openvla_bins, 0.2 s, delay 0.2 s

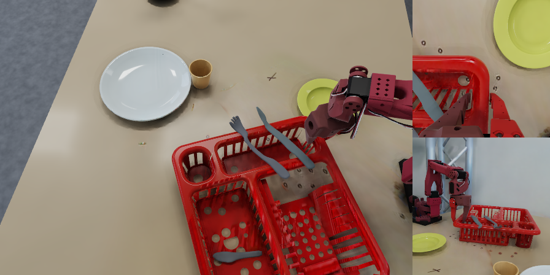R 204 1 568, -3 43 90, 96 -23 14, 23. Camera 568, 0 -45 -89

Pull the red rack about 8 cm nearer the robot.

131 127 128 128 128 128 0
